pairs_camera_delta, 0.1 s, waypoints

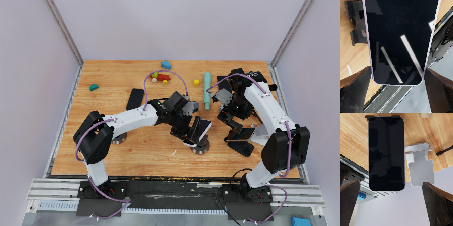R 300 39 895, 7 51 86, 59 -72 37, 90. L 88 112 918, 66 44 61, 63 11 -77, 73. Camera 959, -1 -51 -86

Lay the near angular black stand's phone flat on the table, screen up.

R: position x=-3 y=+6 z=-7 rotation rx=-1.2 ry=-1.3 rz=-0.4 grip=+1 | L: position x=+0 y=+4 z=+1 rotation rx=-0.7 ry=+0.0 rz=+0.3 grip=-24
